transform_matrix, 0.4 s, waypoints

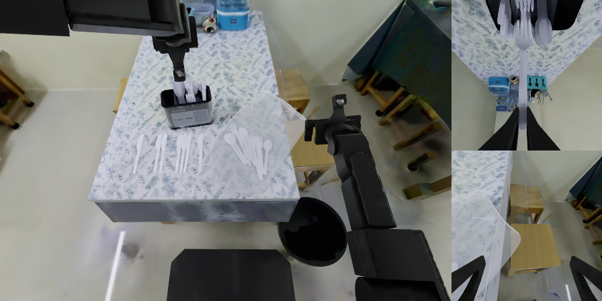R 615 -283 155, 85 -10 -52, -1 -98 17, 99. L 738 152 325, 66 7 -75, -12 99 -1, 8. Base. Camera 218 25 652, 50 0 -86, 1 -100 0
right matrix: 0.529 -0.010 0.849 0.615 0.141 -0.985 -0.100 -0.283 0.837 0.173 -0.519 0.155; gripper: 0.099
left matrix: -0.744 -0.118 0.657 0.738 -0.095 0.993 0.071 0.152 -0.661 -0.010 -0.750 0.325; gripper: 0.008
base: 0.000 0.000 0.000

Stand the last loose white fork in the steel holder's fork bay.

right matrix: 0.530 -0.011 0.848 0.615 0.141 -0.985 -0.100 -0.283 0.836 0.173 -0.520 0.154
left matrix: -0.746 -0.119 0.656 0.751 -0.095 0.993 0.071 0.149 -0.659 -0.009 -0.752 0.309; gripper: 0.000
